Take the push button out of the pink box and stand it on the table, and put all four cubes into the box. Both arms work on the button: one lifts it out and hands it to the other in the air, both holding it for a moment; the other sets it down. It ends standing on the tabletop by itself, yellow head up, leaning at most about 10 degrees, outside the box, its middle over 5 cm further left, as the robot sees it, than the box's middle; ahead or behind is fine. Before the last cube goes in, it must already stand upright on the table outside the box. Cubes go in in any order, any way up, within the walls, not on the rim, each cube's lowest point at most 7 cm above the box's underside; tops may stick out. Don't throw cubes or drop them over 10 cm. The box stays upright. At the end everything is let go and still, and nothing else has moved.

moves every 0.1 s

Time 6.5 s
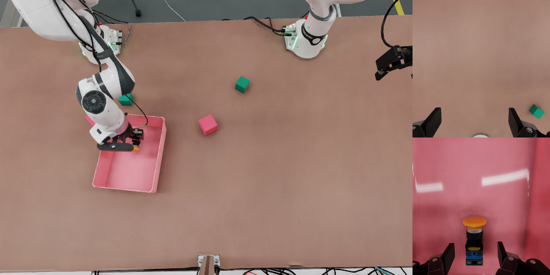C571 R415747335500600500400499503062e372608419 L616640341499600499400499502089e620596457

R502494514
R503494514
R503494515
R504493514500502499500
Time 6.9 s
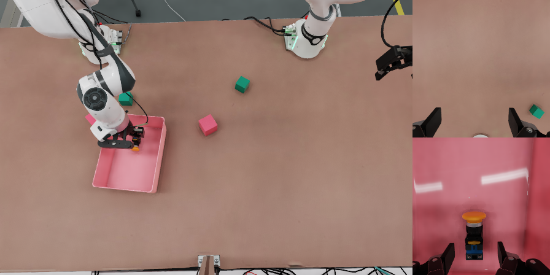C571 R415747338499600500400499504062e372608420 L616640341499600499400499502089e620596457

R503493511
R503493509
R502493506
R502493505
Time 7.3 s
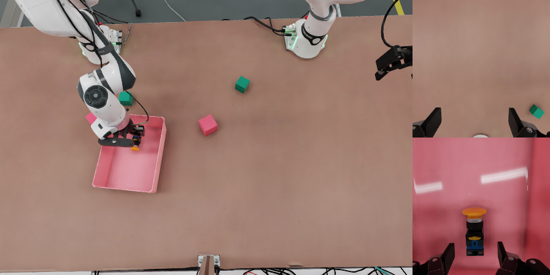C571 R415747339499600500400499505062e372607421 L616640341499600499400499502089e620596457

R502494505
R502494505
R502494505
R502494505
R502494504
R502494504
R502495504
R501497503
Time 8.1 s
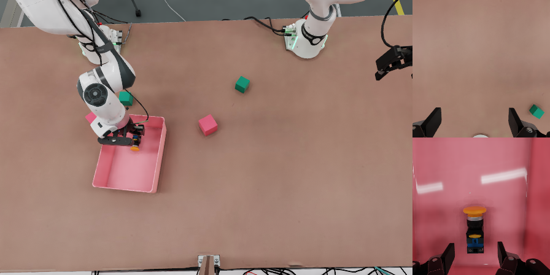C571 R415746340499600499400499505062e372606422 L616640341499600499400499502089e620596457

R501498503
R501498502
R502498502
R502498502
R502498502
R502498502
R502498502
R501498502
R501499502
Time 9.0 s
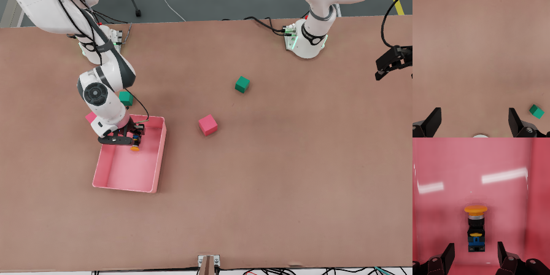C571 R416746340500600499400500505062e372606423 L616640341499600499400499502089e620596457

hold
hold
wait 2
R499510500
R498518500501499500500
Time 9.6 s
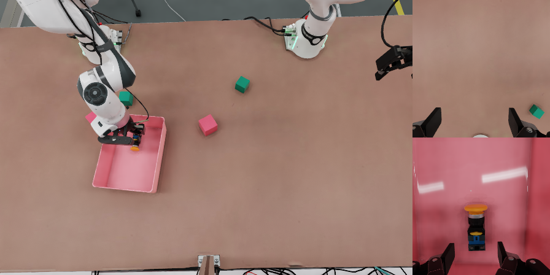C571 R416746341500600500400500506062e371606423 L616640341499600499400499502089e620596457

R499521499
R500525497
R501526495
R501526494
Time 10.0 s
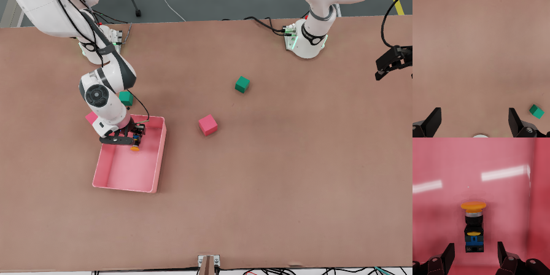C571 R416750342500600501400500506062e372607421 L616640341499600499400499502089e620596457

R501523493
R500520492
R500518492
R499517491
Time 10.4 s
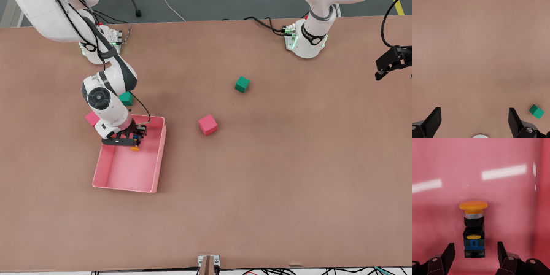C571 R416754343501600501400501506062e373609418 L616640341499600499400499502089e620596457

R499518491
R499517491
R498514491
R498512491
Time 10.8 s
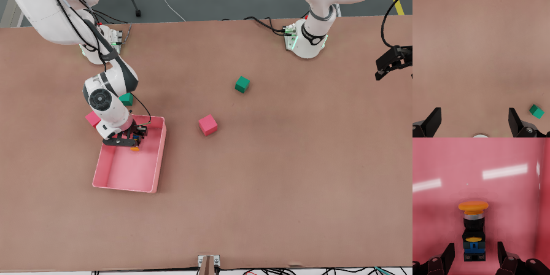C571 R416756343501600501400501506062e373610417 L616640341499600499400499502089e620596457

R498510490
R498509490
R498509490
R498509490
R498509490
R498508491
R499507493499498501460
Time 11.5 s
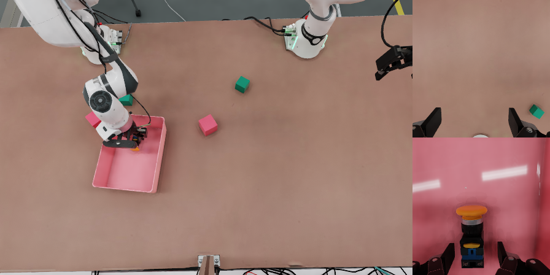C571 R415758341501600501400501505061e373611416 L616640341499600499400499502089e620596457

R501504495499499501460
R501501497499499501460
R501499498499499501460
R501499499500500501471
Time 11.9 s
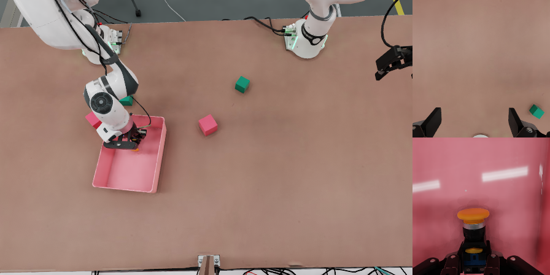C571 R415759341501600500400501505028e374612415 L616640341499600499400499502089e620596457

R501499499500500500471
R501499499500500500471
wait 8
R500485501 L488503501498504500500
R500470501 L477505502496508500500
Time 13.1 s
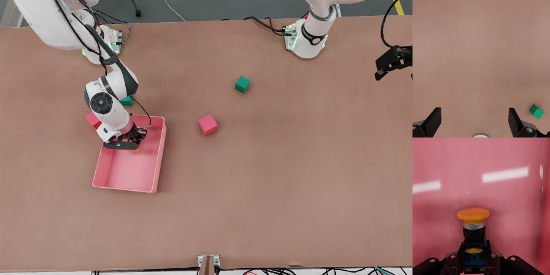C571 R416758340501600500400501505028e373611415 L615640341499600499400499503089e620596457

R500469502 L476505502496508500500
R499457504 L470506505495510501500
R500450507 L467506508493512501500
R500445509 L463506510492514502500
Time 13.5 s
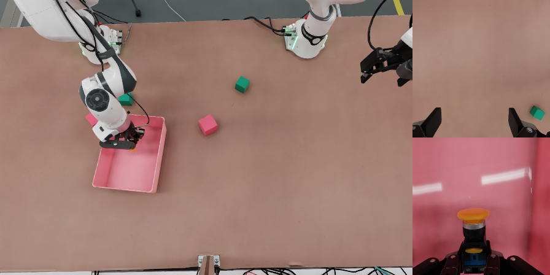C571 R415750338500600500400500505028e372609419 L608642340500600496401500511089e619596458

R501456510 L471505511494510502500
R502461510499495499490 L467505513493511502495
R503465510497490499490 L462507512492513503495
R503471511497489499490 L462507511492514504495
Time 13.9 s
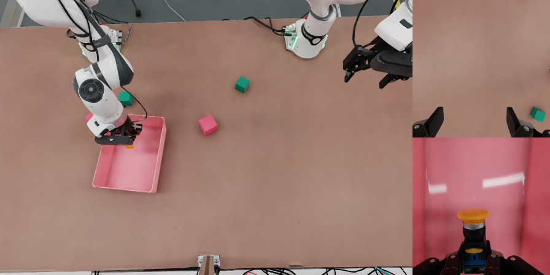C571 R417738337500600497400500500028e370604426 L597644340498599489403501524084e618595464

R503470513495486499490 L457509513492515504500
R502468514494483499490 L456509513492516504500
R502470514493484499490 L460508512493514504500
R504469513492483499490 L458508512493515505492
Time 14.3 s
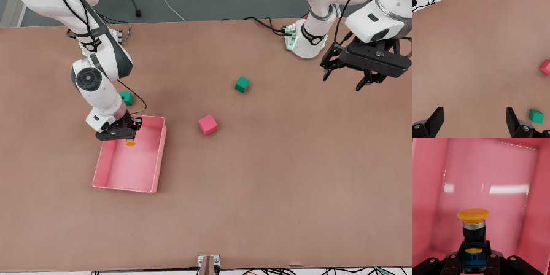C571 R419730338501600492401500486028e369601432 L584647341494598483407501538084e618595468

R505469512491482498490 L456508512492515505492
R505472511492483498490 L460507511493514505492
R507473511492482497490 L459507512493515505500
R510473512492482497490 L457507512493515506500
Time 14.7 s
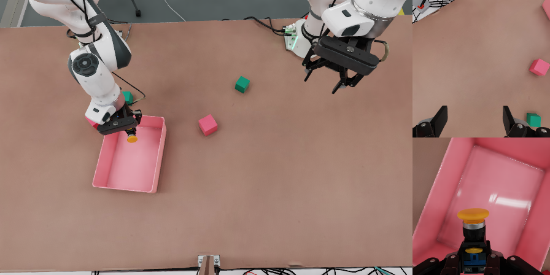C571 R421723338505599484405500468028e368599438 L572650342487597478414500551076e617595471

R511475512492483496490 L461506511493514506500
R513475512492483496490 L459506512493515506493
R516475512492482495490 L457507512493515506493
R515478512493484496490 L461505511493514506493
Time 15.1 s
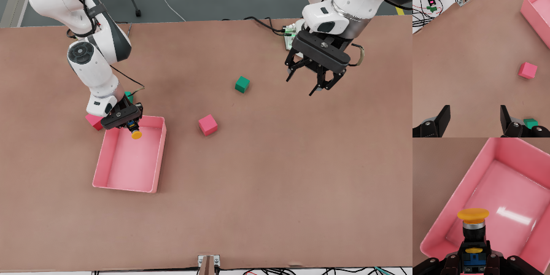C571 R426716339512597479412500452028e367598443 L559653343479595475422500563069e617595472

R517479512492483495490 L459506512494514506495
R519479512492482495490 L457506511494515507500
R518482512493483495490 L460505510494514507500
R519482512493483495490 L458506509494515507500
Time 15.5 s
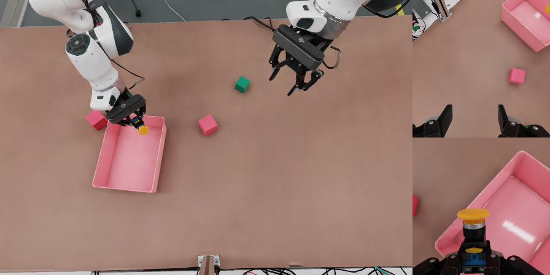C571 R432712340520595476422501437028e366597447 L547655345471592473432500573065e617595472

R521483511492482494490 L456508508494515507500
R519485511493484494490 L459507507495514507500
R519486511493484494490 L456509506496515507500
R520486510493483494490 L453509505496515508500
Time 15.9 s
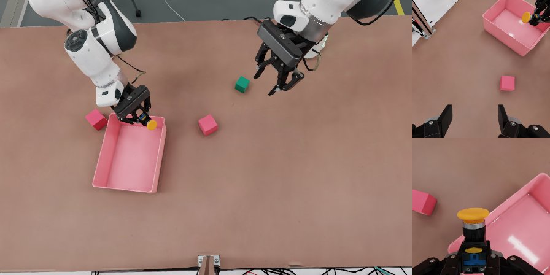C571 R440709341531592475434501425028e366597448 L535657347462588473443500582065e617595470

R517487509494484494490 L456508503496514508500
R519487508494484493490 L455510503496514508500
R522487507494483493490 L453512503496515508500
R521487505494484493490 L457511503497514508500
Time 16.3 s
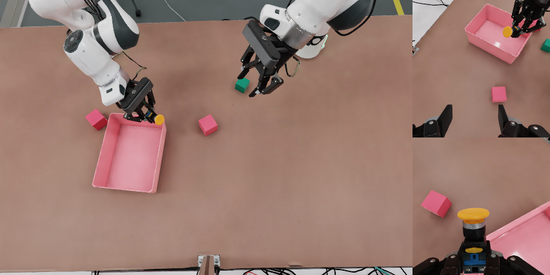C571 R447707344541588477448501414028e367597448 L522661348452585476456500590065e615595466

R524487504494484493490 L456513503497514508500
R526489504495483492490 L454514502497515508500
R524491503496484492490 L458511500497514508500
R526492503497483492490 L456513499497514509500
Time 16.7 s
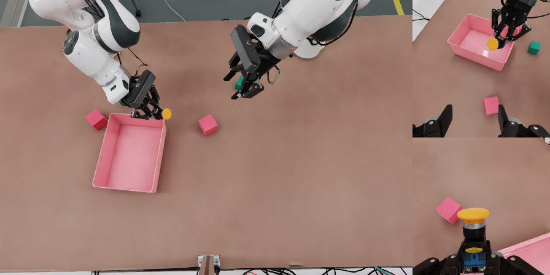C571 R453704345549584479461500408028e367597448 L513666349445581481468500595065e613596461

R528493502498482491490 L454515498498515509500
R527494501498483492490 L457514497498513509500
R527494500498484492490 L457516496498513509500
R526495499499485492490 L460515496498512509500
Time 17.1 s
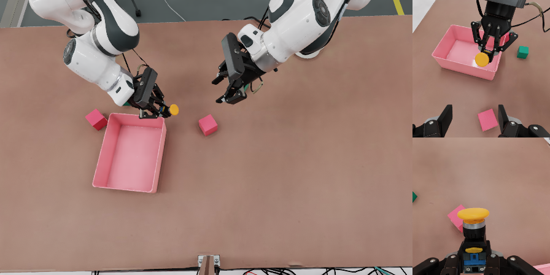C571 R460702347559580488480500402028e369598445 L501673350436576490483499599065e608597453

R525495500499486492490 L463514496498512508500
R521495499499488493490 L468511496499510507500
R519495499499489493490 L472508495499507505500
R517495500500490493490 L475505496499504504500
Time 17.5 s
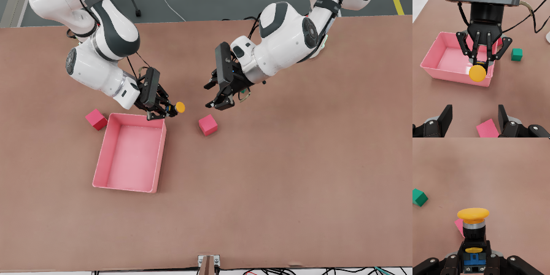C571 R466701348564577495492500400028e370599442 L494679349432574495492500600065e604599447

R515495500500492494490 L478502498499503504500
R513495499500493494490 L481501498499502504500
R512495499500494495490 L483500498499501504500
R511495499500494495490 L484501497499501504500
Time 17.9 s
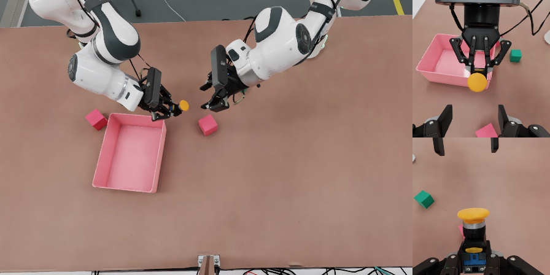C571 R469701348567575500499500400028e371599439 L491681349432573497494499600065e603600445

R510495499500494495490 L484501497499501503500
R509495499500495495490 L484501497499501503500
R507496498500496495490 L486499497499501503500
R504496498500498496490 L488497496499501503500
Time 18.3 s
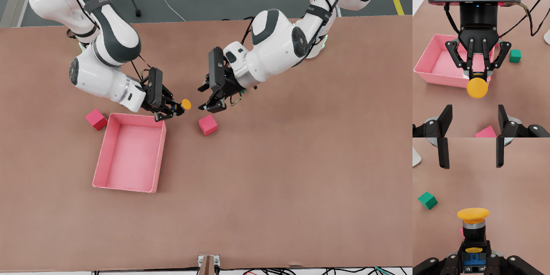C571 R471700348568573502504500400028e372600438 L489682349431573497495499600065e602601443

R503497498501499497490 L490496496499500503500
R502497498501499497490 L491495497499500503500
R502496498501499497490 L491495497499500503500
R501497498501499497490 L491495498499500503500
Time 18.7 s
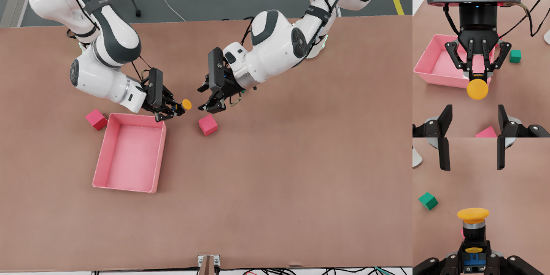C571 R472700348568573503504500400028e372600437 L489682349431573497495499600065e602601443

R501497498 L491495498499500503500
R501497499 L491495498499500503500
R501497499 L491495497
R501497499 L491495497
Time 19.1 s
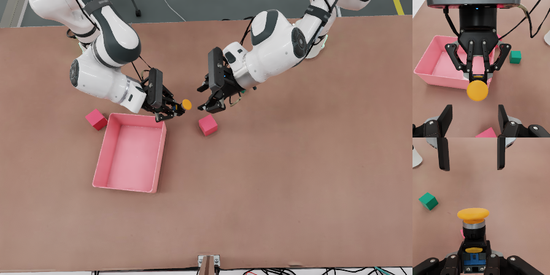C571 R472700348568573503504500400028e372600437 L488682349431572497495500600065e601601443

R501497499 L493496498
R501497499 L494497498
R500497498 L494497498
R500498498 L494497498
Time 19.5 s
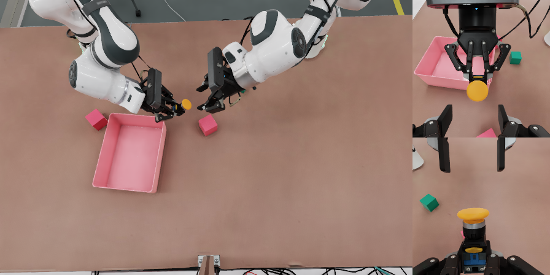C571 R472700348570572504505501400028e372600437 L488682349430572497495500600065e601601443

L494497498
L494497498
R502500501 L494497498
L495498499
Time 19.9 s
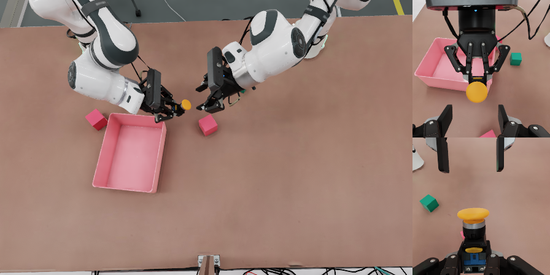C571 R472699348570571504505501400028e372600437 L487681349430571497495500600065e601601443

L497499499
hold
hold
hold
hold
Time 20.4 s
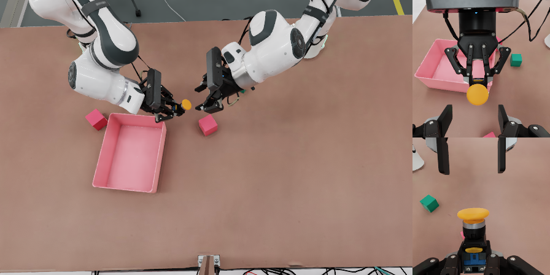C571 R472699348570571504505501400028e372600437 L487681348429571497495500600065e601602442

hold
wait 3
L492508502
L485515503
L483517504
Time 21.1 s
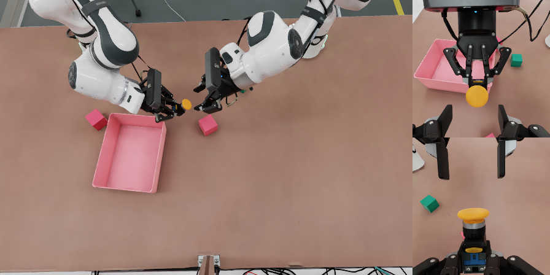C571 R472699348570571504505501400028e372600437 L485683349429571496495500600065e600602442

L482518503
L484516501
L486513500
L488510499
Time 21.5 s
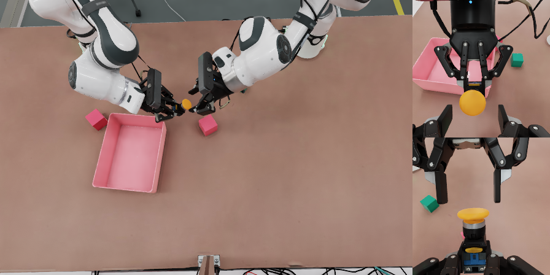C571 R472699348570571504505501400028e372600437 L480688350430571497495500600065e597604439

L490507499
L491506500
L492505500
L492506500
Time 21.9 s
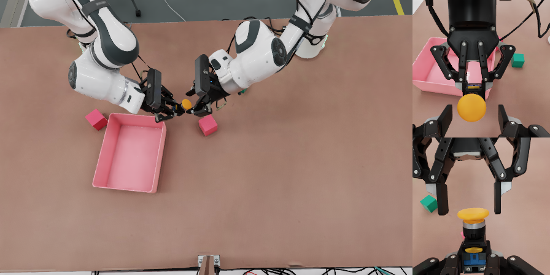C571 R472699348570571504505501400028e372600437 L478690350430571497495500600065e596605437

L492506500
L494504500
L496502500
L497500500
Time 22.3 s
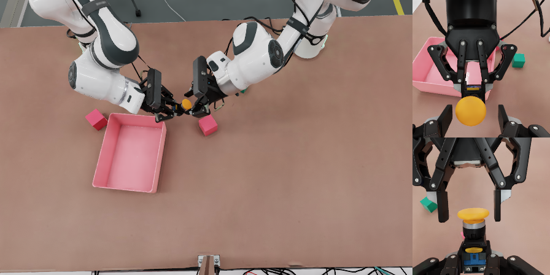C571 R472699348570571504505501400028e372600437 L477692349430571497495500600065e595606436

L498499500
hold
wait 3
L499500500500500500460
L500500500500500500460
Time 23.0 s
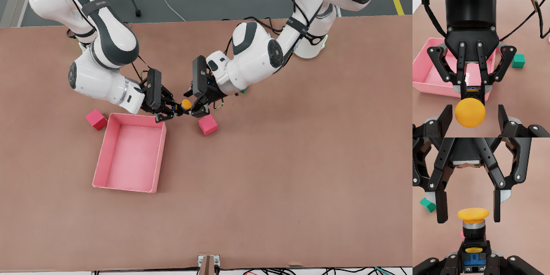C571 R472699348570571504505501400028e372600437 L476692349429571496495500600056e595606436

L500500500500500500460
L500500500500500500460
L499500504501501500461
L499500504501501500461
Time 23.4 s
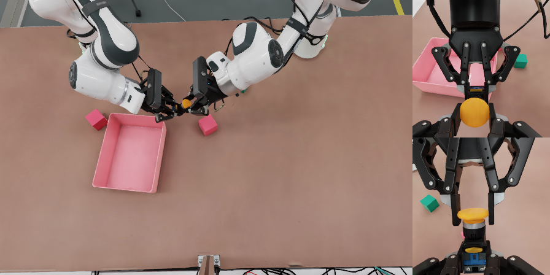C571 R472700348570571504505501400028e372600437 L477692348429571495494501600039e595606436

L499500504501501500461
L499500504
L499500504
L499500504
L499500504
L499500504
L499500504
L499500504
L499500504
L499500504
L499500504
L499500504
L499500504
R500499499500501500531 L499500504
R500499499500501500531 L499500504
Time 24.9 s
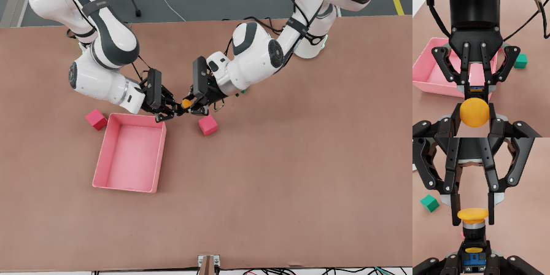C571 R472700348570571504505501400032e372600437 L476692349429571496495501600039e595606436

R500499499500501500531 L499500504
R500499500500500500523
R500499501500500500510 L502500497
R500500502 L504500493
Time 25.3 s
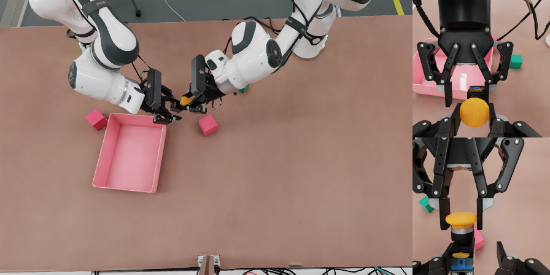C571 R472699347570571503504500400059e372600437 L475692351429571498497499600039e595606436

R500500502 L504500493
R500500502 L504500493
R499501503 L504500494
R499501503 L503499495
R499501503 L502499496
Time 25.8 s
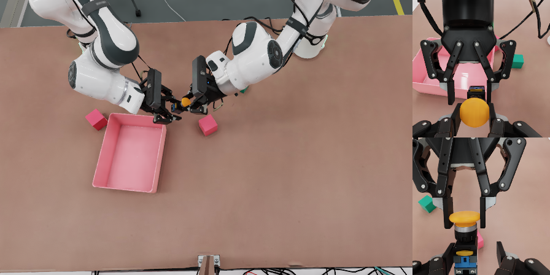C571 R472699347570571503504500400059e372600437 L476692350429571497496499600039e595606436

R499501503 L501499497
R489491503501500500529 L501499498
R479481503501500500529 L501499498
R465477505501501502528 L507504492499499499490
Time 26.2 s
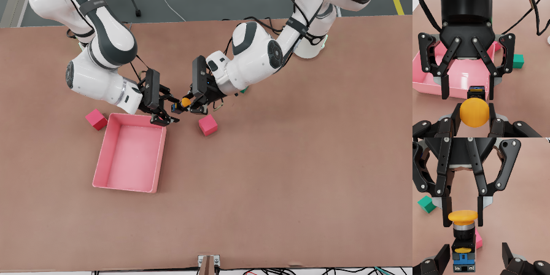C571 R471698346571571502504500400073e372600437 L476692350429571497496500600039e595606436

R454475509501503504516 L514508486499499498490
R448479513501503506500 L519512482499500497490
R445492519501505509500 L526517478500500492490
R444503523502507511500 L530521475500501488490
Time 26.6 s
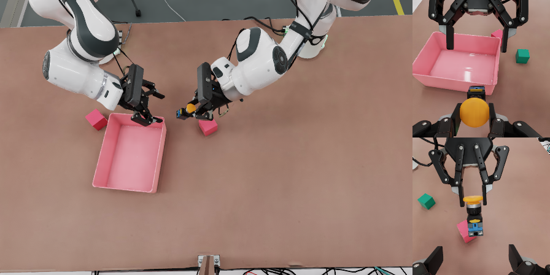C571 R458691345568573498498500400088e366597445 L482695345432573496495500600039e595607434

R444511524502509512500 L533523474500501484490
R444516523502510513500 L533522472501500482490
R444517521501510513500 L532523471501500482490
R444517520501510512500 L531523471501500481490
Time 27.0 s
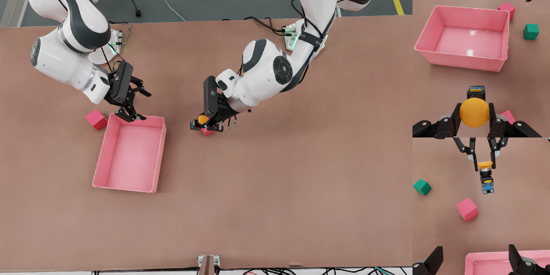C571 R444695348560580493487501401088e362596453 L493702337444583497496501600039e595609431

R444516520502510512500 L531524471501500481490
R444516520502511512500 L530525472501499481490
R444515519502511512500 L530526472501499481490
R445515519502511512500 L528529473500499480490
